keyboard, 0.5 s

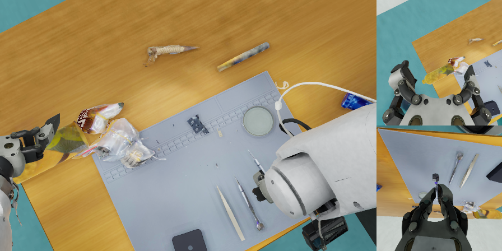R 150 848 99, -2 100 8, -84 3 -54, 5. L -268 701 184, -4 61 79, 100 3 2, 121. Camera 916, 0 97 24, 100 0 0

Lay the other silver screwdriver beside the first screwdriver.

R> d9 f28 s20 k1 e5 x5
